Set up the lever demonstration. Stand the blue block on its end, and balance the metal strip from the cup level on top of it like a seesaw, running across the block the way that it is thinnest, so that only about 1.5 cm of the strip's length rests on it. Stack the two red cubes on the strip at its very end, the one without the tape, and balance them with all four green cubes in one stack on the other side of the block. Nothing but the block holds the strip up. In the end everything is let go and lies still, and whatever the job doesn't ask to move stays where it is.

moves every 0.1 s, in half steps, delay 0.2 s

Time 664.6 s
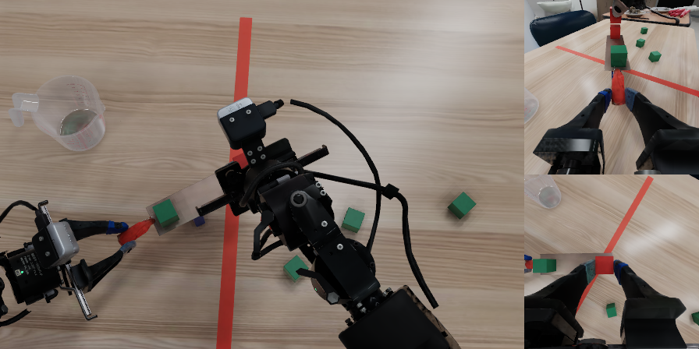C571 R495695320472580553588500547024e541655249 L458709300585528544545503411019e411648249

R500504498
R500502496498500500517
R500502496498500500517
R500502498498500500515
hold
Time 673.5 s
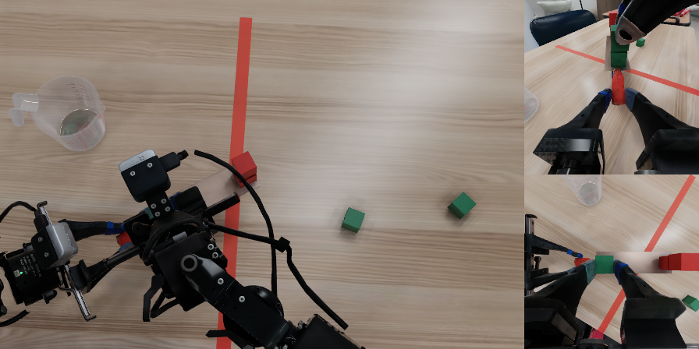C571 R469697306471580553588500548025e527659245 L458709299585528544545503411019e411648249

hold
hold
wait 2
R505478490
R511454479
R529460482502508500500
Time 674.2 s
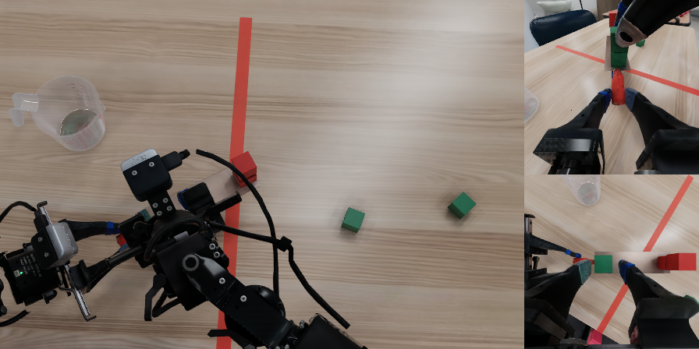C571 R470696306472580553588499548040e528659245 L458709299585528544545503411019e411648249

R547478487500516500500
R566508492498524500500
R570518501500528500500
R566524502500526498500e505504448
R566524502500524500500e496504446
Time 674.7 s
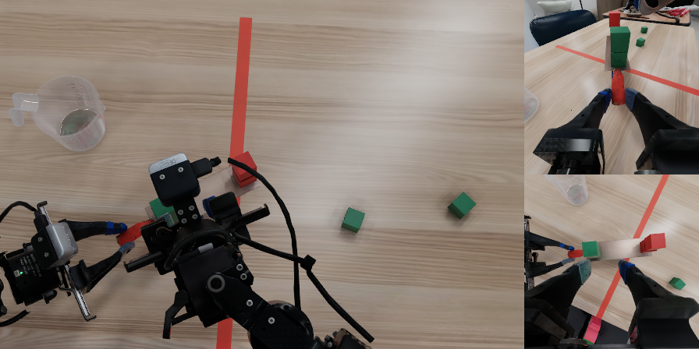C571 R480691303478580556593499537040e533659241 L458709299585528544545503411019e411648249

R566526500498528502500
R564524502498526500500
R566526502498526500505
R572528501498528500505e489500459
R570530499498526500500e479500459
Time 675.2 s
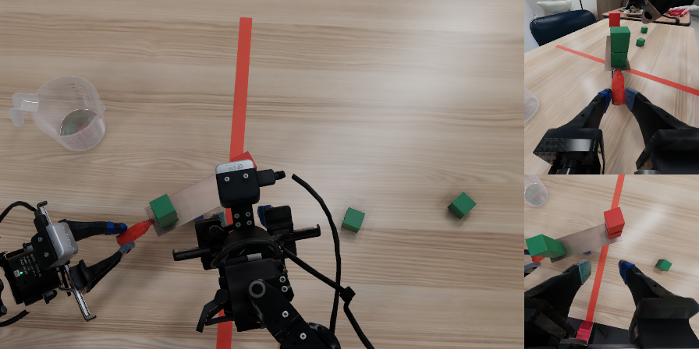C571 R495696303490580559598499518040e535659232 L458709299585528544545503411019e411648249

R564530498498526500500
R568528500498528500500
R566526500498526500500
R568528502498526500500e483500485
R568528500498526500500e479502487
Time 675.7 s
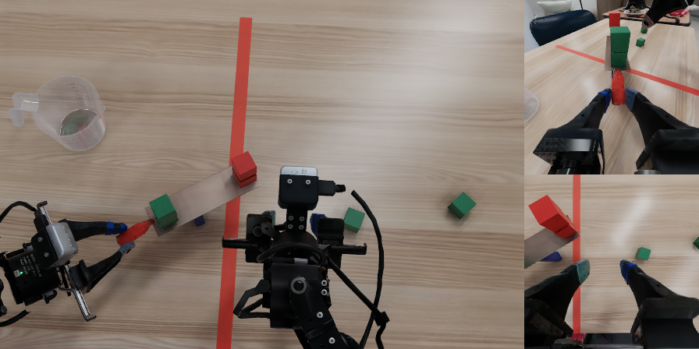C571 R513703304504580560600500494044e534658224 L458709299585528544545503411019e411648249

R558526498498524500500
R538520498498516500500
R524522500498514500500
R520522505500514502500
R518522505500512502500
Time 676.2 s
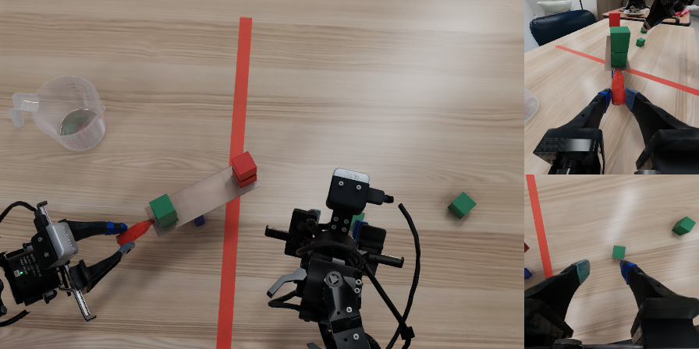C571 R526708305515580558597499476044e532658223 L458709299585528544545503411019e411648249

R516518505500510500500
R512514503498508500500
R510512505498508500500
R510512505500508502500
R508512503500508502500
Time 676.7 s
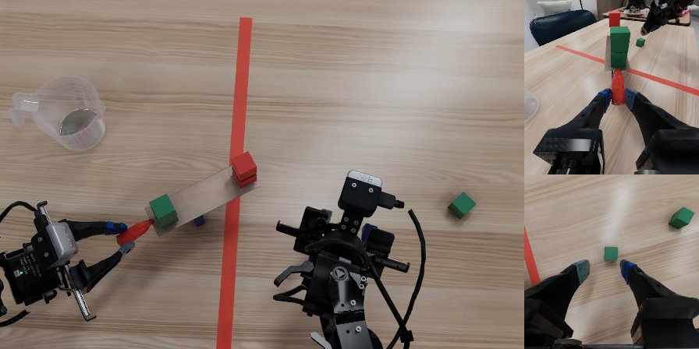C571 R531712305520581556595499468044e530659224 L458709299585528544545503411019e411648249

R510512501500508500500
R506508504
R502504502
hold
hold
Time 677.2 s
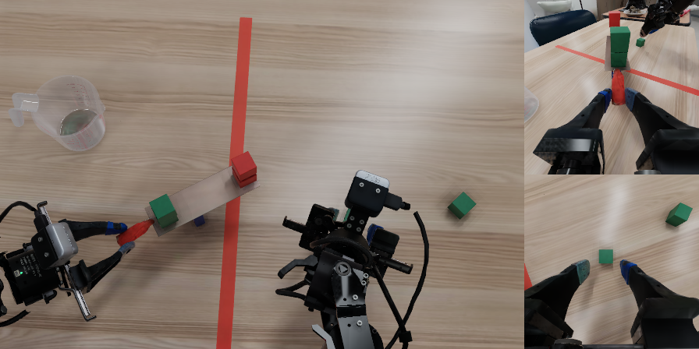C571 R533714306522580555593499464044e529659225 L458709299585528544545503411019e411648249

hold
R501520508500500502508
R505540516500500502508
R507544514498500500505
R505536510
R500520506498500500460
R500508502500500500460
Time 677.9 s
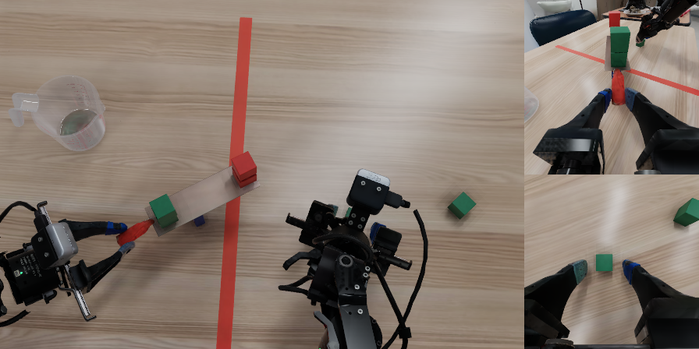C571 R534720308522580555593500463052e528660229 L458709299585528544545503411019e411648249

R498500500500500500460
R498500500500500502476
R498502498500500502476
R498502498500500500476
R490464497500496500490
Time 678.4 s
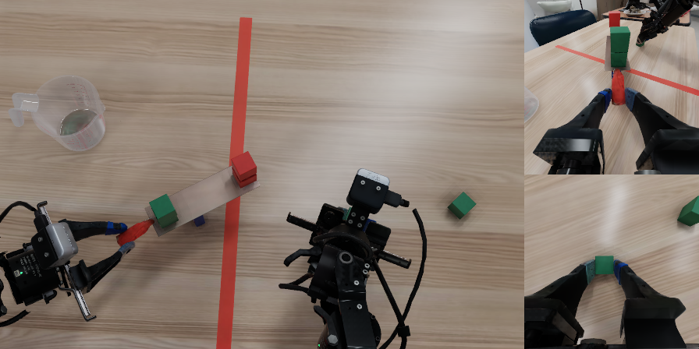C571 R534722309522580555593500463024e528660230 L458709299585528544545503411019e411648249

R480426495500494500490
R458420497502482500490
R431436494502472500490
R425456491502470500490
R427462493502470500490
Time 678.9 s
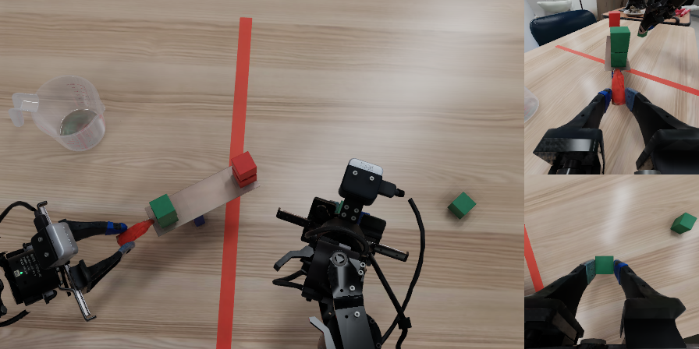C571 R528711309518581556595500470024e529660227 L458709299585528544545503411019e411648249

R441472492500476498490
R439472494500476500490
R435470492500474500490
R440470496502474500490
R438470498502474500490
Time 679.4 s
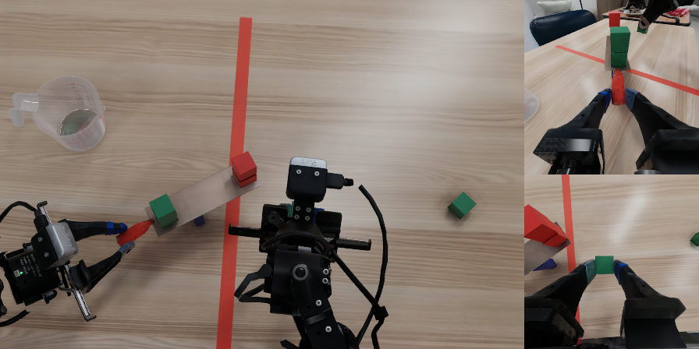C571 R512703306505581558600500491024e530659226 L458709299585528544545503411019e411648249

R434468496500474500490
R436468496502476502490
R438468496502476502490
R435468494500474500490
R438468496502476500490
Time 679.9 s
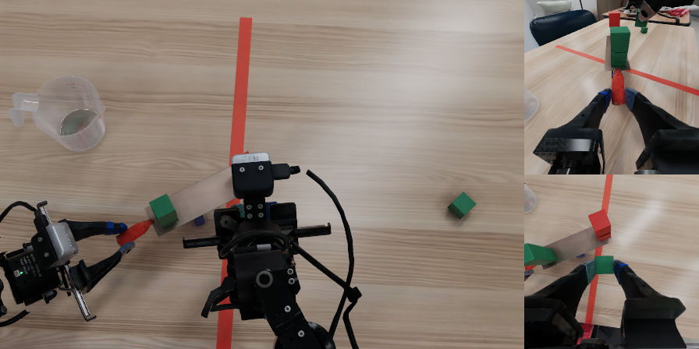C571 R497696305493581558599500513024e529660229 L458709299585528544545503411019e411648249

R438468496502476500490
R439472494500476500490e502500538
R444472498502478502490e507498542
R466482500502484500490
R474496502500488498490
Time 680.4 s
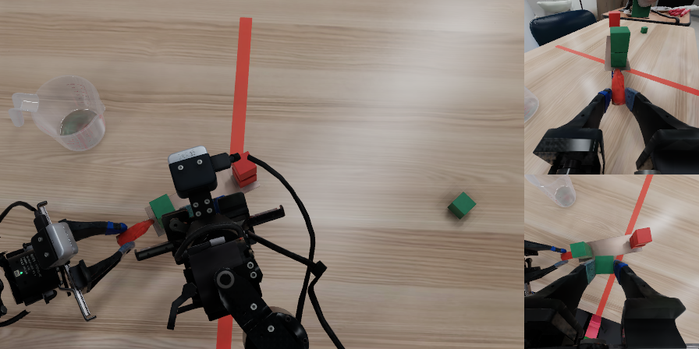C571 R482689304480581555594500533024e526660235 L458709299585528544545503411019e411648249

R472502504500490498490
R470504504500490500490
R476504504500490500490e510496527
R482502503500492500490e514494529
R490502507502494498490
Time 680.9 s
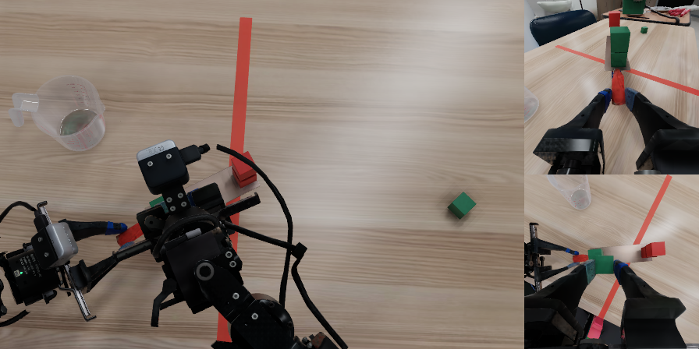C571 R474688304475581553591500541024e525660240 L458709299585528544545503411019e411648249

R488504505502494498490
R484504503500494500490
R482502503500494500490
R490500503e507496516
Re511496513
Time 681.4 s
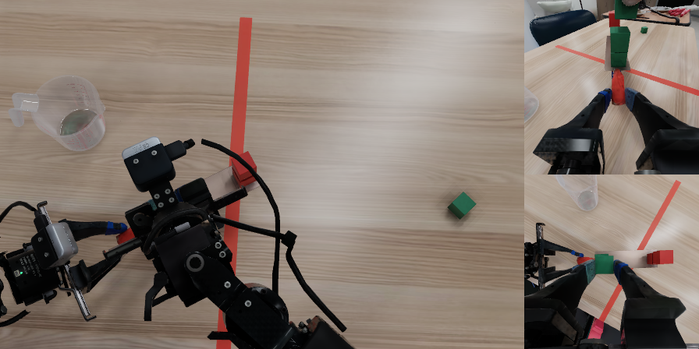C571 R472688306473581553589500545024e526659244 L458709299585528544545503411019e411648249

hold
hold
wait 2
R502508500
R500514498
R502516498
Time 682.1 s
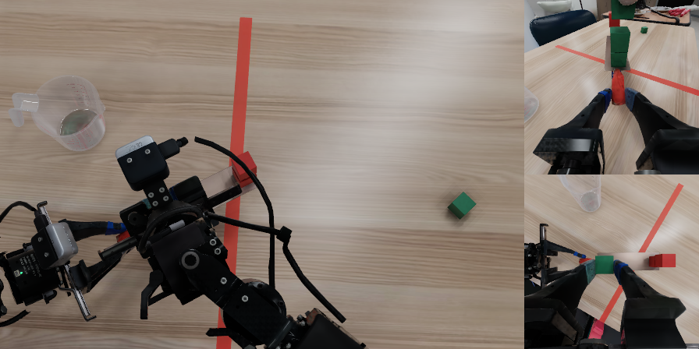C571 R470688306472580552588500547024e526659246 L458709299585528544545503411019e411648249

R500516496
R500510496
R500506496
R500502496498500498517e504498506
R500502496498500498517
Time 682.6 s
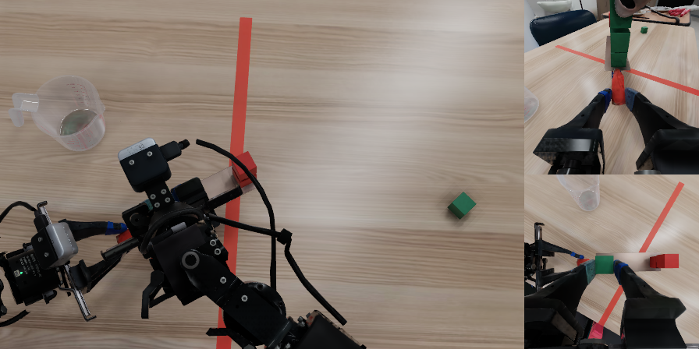C571 R470690306473580553588499547024e526659246 L458709299585528544545503411019e411648249

R500500500500500498515
R502502498
hold
hold
hold
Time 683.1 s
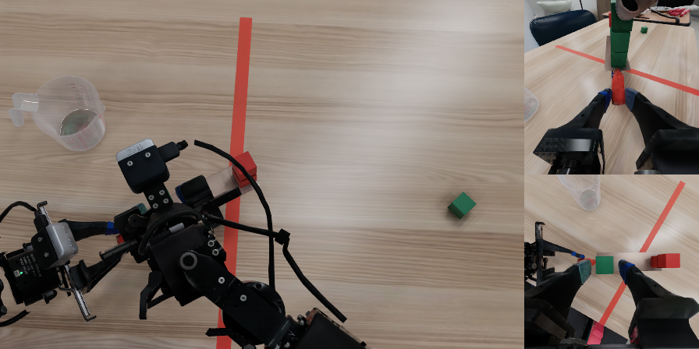C571 R470691306473581552588499547040e527659247 L458709299585528544545503411019e411648249

R505476490
R511454481
R531456486502508502500
R552472493502516502500
R568498500500522502500
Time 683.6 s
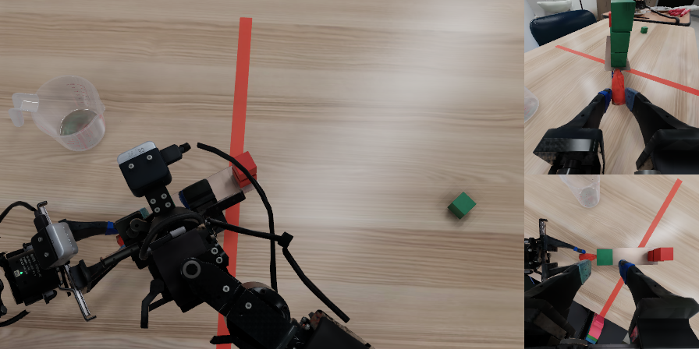C571 R472686303474581552589499546040e529658246 L458709299585528544545503411019e411648249

R572512505500526502500
R575520507500528500500e513504449
R542510503500516500500e495506458
R542510503500516502500
R555512508502520504500
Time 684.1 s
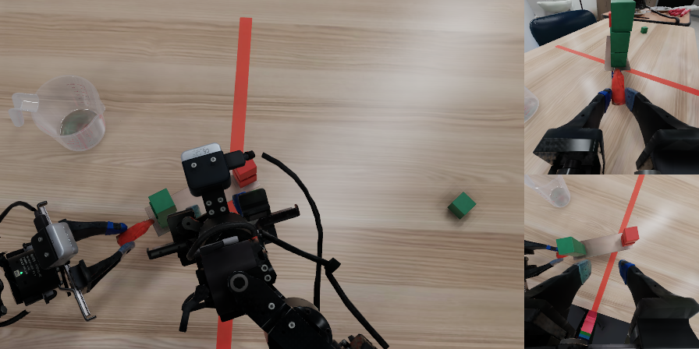C571 R488687303485582556596498528040e535659239 L458709299585528544545503411019e411648249

R575520509502526500500
R546512505500518500500e490502467
R544512503500516502500e482504465
R554516504500522504500
R575522507500528500500
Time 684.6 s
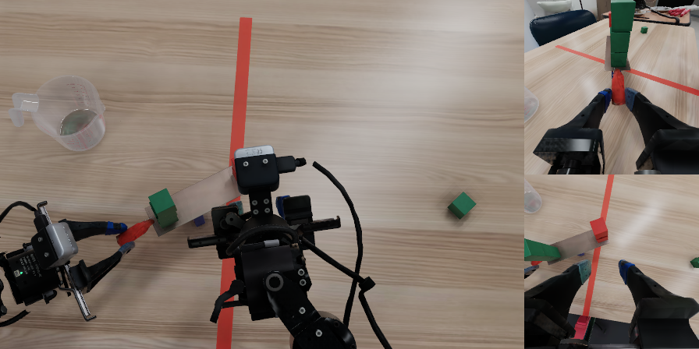C571 R501690305493581558599499513040e536659232 L458709299585528544545503411019e411648249

R548514505500518498500
R548516503500516500505e489500481
R559518506500522500505e485502479
R574524505498528500500
R544512505500516500500
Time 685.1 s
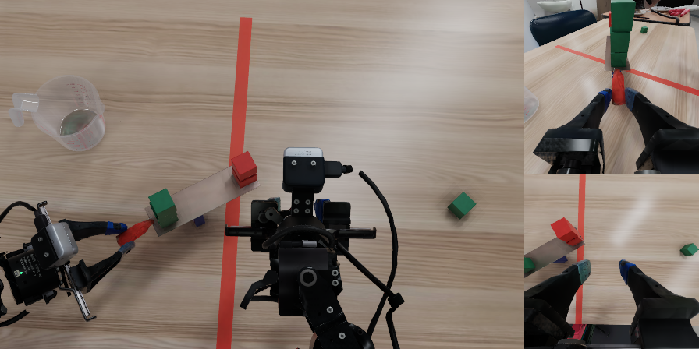C571 R514694306503581559600499496043e535658227 L458709299585528544545503411019e411648249

R546514503500518500500
R561518506502522502500
R578522505500528500500e488502495
R550514503500518498500e484502497
R544514503500518500500
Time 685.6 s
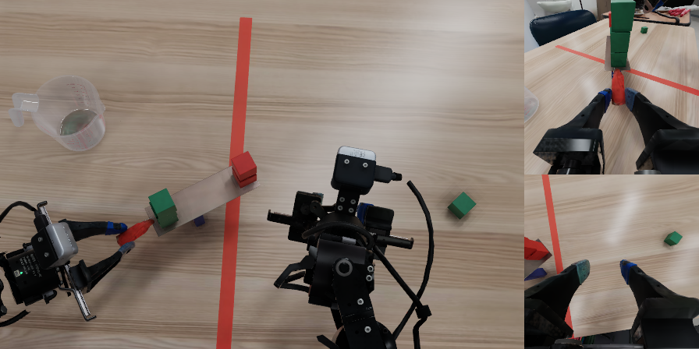C571 R528698308513581558598500478044e535658225 L458709299585528544545503411019e411648249

R554520504500520502500
R575522507500526500500
R549510507502516500500
R549510507502518500500
R561516508502522500500
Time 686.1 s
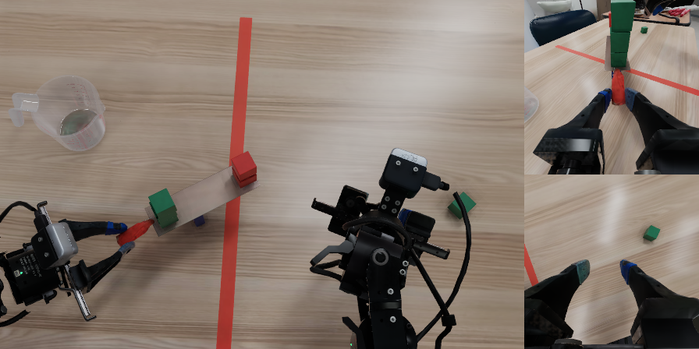C571 R542702308523581554592499462044e533659226 L458709299585528544545503411019e411648249

R577520509500528500500
R548512505500518500500
R548512505502518500500e491504519
R557514506502520500500e492502525
R561516506500522500500
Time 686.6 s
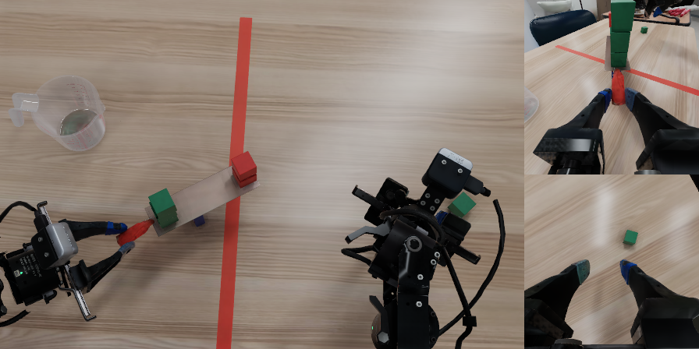C571 R555706309531581549585499447044e534659230 L458709299585528544545503411019e411648249

R547512507500518500500
R535516508502516500500
R528518506502514500500
R520518505500514500500
R514514505500512500500
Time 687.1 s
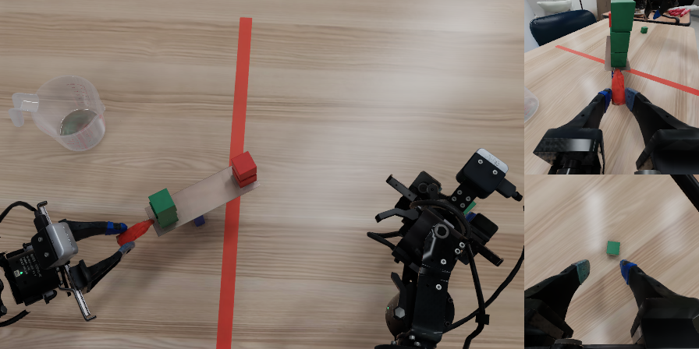C571 R566710311539581544576499435044e533659235 L458709299585528544545503411019e411648249

R510512507502508502500
R512510505502508502500
R510510503502508500500
R508510505502508500500
R506510504500508502500
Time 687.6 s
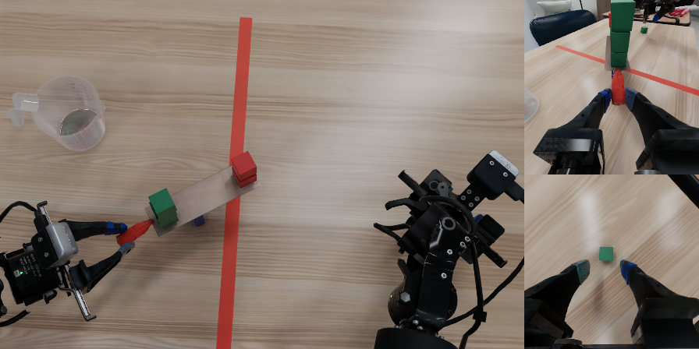C571 R570713311543581541571499429044e533659239 L458709299585528544545503411019e411648249

R504504504
hold
hold
hold
R505520508502500500508
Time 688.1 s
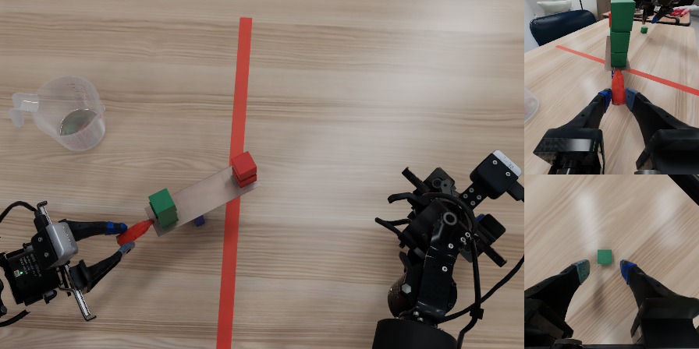C571 R571715312544581539568499427044e533659242 L458709299585528544545503411019e411648249

R511540513502500500508
R509544509498500502505
R507536508
R504518506500500502460
R502506500500500500460
R504498500500500500460
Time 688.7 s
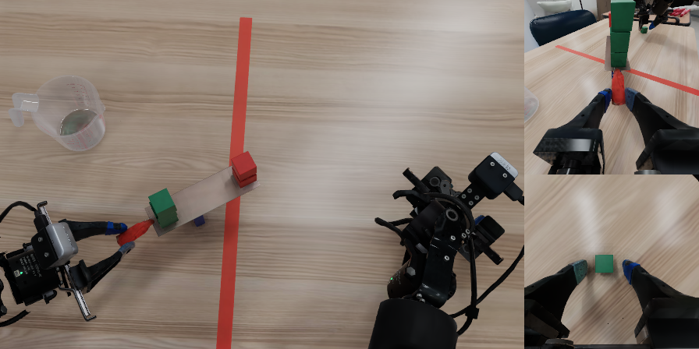C571 R573722314544581540568500426046e533658247 L458709299585528544545503411019e411648249

R502498500500500500476
R502498500500500500476
R502500500500500500476
R490462497500496500490
R480426495500492500490
R460426499504484496490
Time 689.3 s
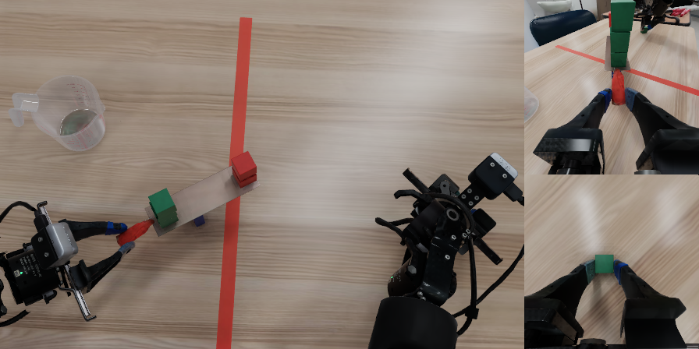C571 R573722314543581540568500426024e533657248 L458709299585528544545503411019e411648249

R440448498504478498490
R435472492500478500490
R431476492500478500490
R428476495502476500490
R423478493500474502490
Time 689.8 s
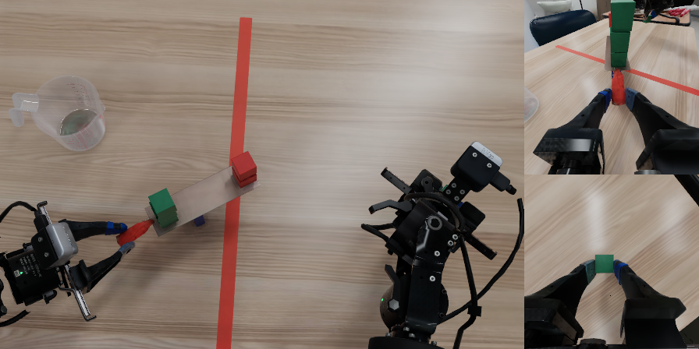C571 R563708313538581546577499437024e532659236 L458709299585528544545503411019e411648249

R423478491500474502490
R423474493500474500490
R423478493500474500490
R424476495500474502490
R423476491500472502490
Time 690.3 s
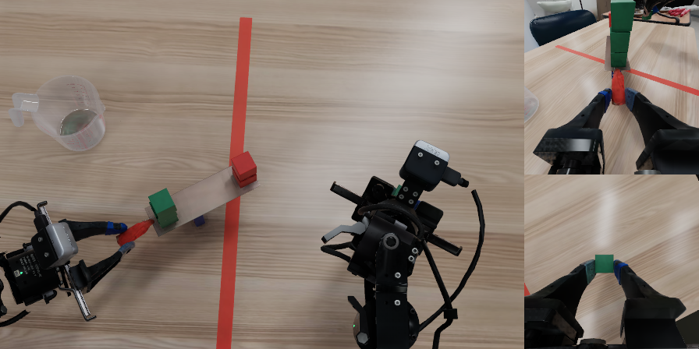C571 R547703311529581552588499452024e531660230 L458709299585528544545503411019e411648249

R425476493502474502490
R425478491500474500490
R421476491500474500490
R423476493500474502490
R423476491500474502490
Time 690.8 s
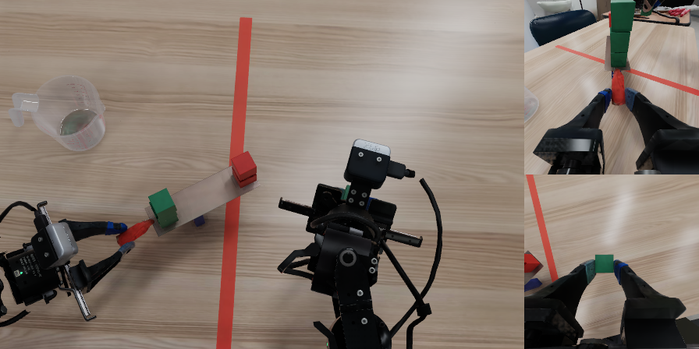C571 R528697309516580557597499474024e530659226 L458709299585528544545503411019e411648249

R425476491500474502490
R423476491500474502490e505500510
R425474493500474502490e507502516
R426472495502472500490
R428472495502474500490
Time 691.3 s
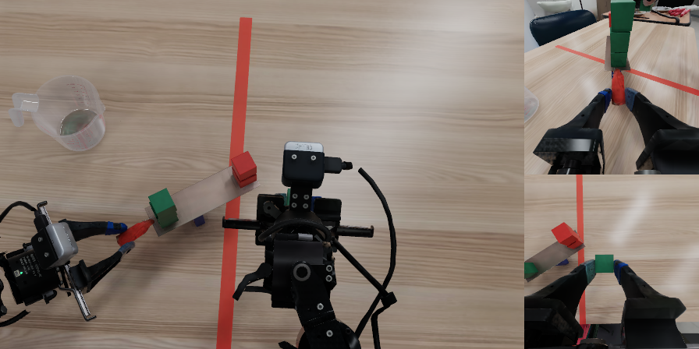C571 R510692307502581558600500496024e528660227 L458709299585528544545503411019e411648249

R425474493502474502490
R426472495502474502490
R425472493500474500490e496502536
R424470495502474502490e497500542
R430472497502476502490
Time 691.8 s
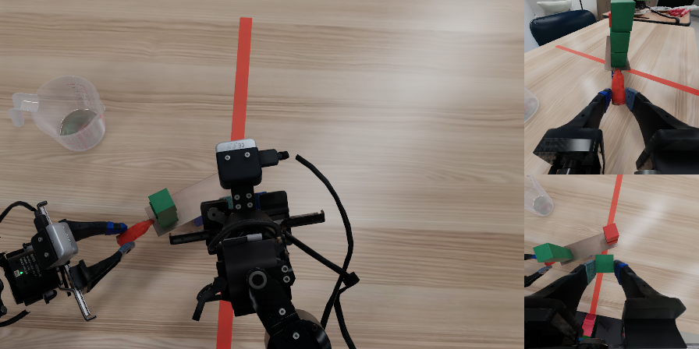C571 R495687305491581558599499516024e527660231 L458709299585528544545503411019e411648249

R439480492500478500490
R452484495500484500490
R462496500500486500490e502496532
R468502504500486500490e510496535
R474506508502488498490
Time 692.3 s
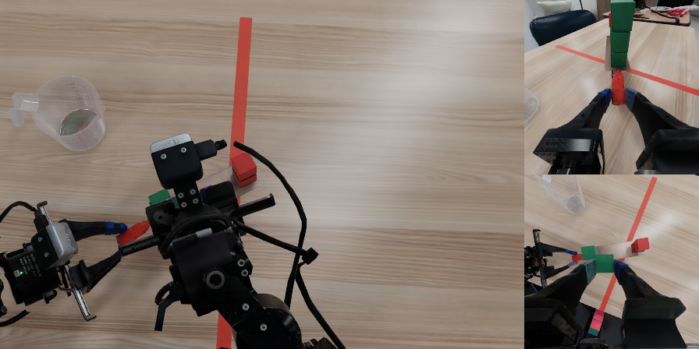C571 R480681304480581556594500534024e524660238 L458709299585528544545503411019e411648249

R478504505502490500490
R478504503500492500490
R480500503500492500490e506494526
R478500503500492500490e510494527
R484502507502492500490
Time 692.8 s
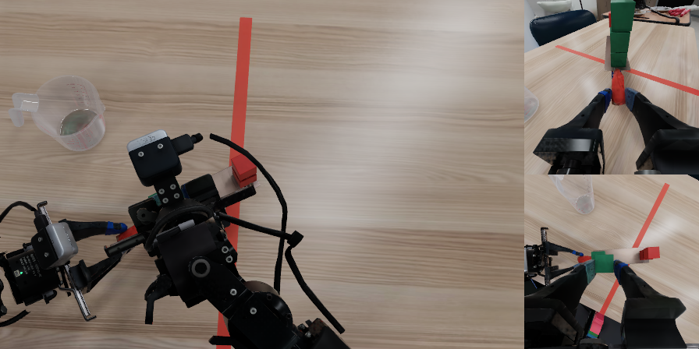C571 R473682305475581553590500543024e525659244 L458709299585528544545503411019e411648249

R486504503502494500490
R492502501
R494500500e505498510
R494498500e505498510
hold
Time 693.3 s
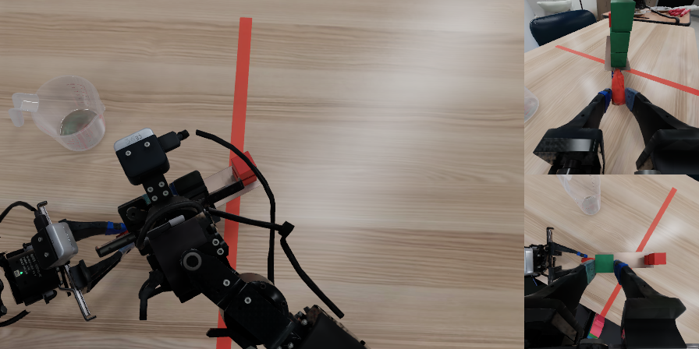C571 R471682305473581552589500546024e526658247 L458709299585528544545503411019e411648249

hold
hold
R500506500
R500512498
R500516496
R500516494
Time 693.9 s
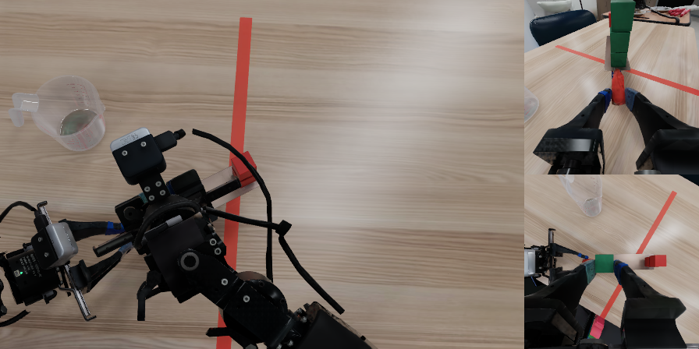C571 R470682306472580553588499547024e526658248 L458709299585528544545503411019e411648249

R500510496
R500506498
R500502498498500500517
R500502498498500500517
R500502498498500500515
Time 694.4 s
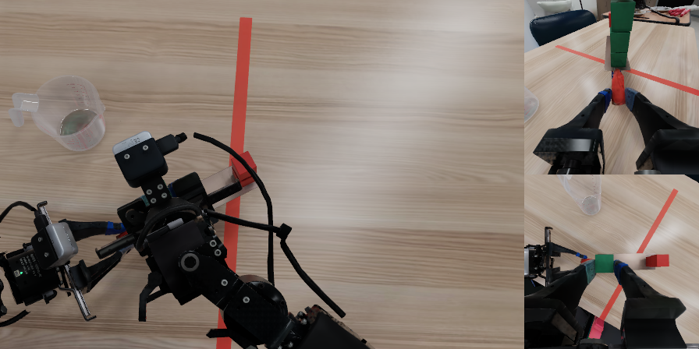C571 R470684306472580553588499547025e526658247 L458709299585528544545503411019e411648249

hold
hold
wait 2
R505476490
R511454479
R527448480506500504500
